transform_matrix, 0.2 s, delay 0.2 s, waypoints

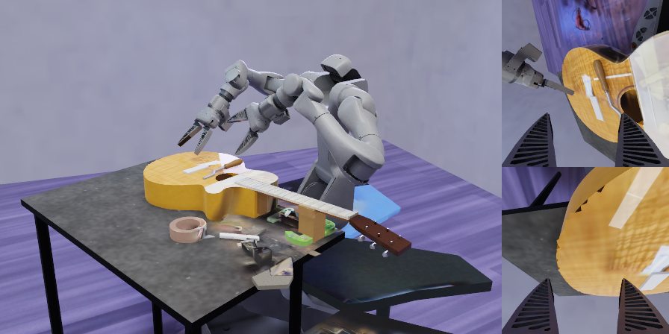R 491 -246 133, 68 20 -71, -28 96 0, 119. L 380 -6 236, 45 -63 -63, 1 71 -71, 119. Camera 942 1755 796, -31 -89 -34, -94 33 0
right matrix: -0.677 -0.282 0.680 0.491 -0.198 0.959 0.200 -0.246 -0.709 0.001 -0.706 0.133; gripper: 0.119
left matrix: -0.891 0.008 0.454 0.380 -0.316 0.708 -0.632 -0.006 -0.327 -0.706 -0.628 0.236; gripper: 0.119

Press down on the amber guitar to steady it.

right matrix: -0.677 -0.281 0.680 0.491 -0.198 0.960 0.200 -0.246 -0.709 0.000 -0.705 0.134
left matrix: -0.924 -0.027 0.382 0.376 -0.271 0.752 -0.601 -0.019 -0.271 -0.659 -0.702 0.212
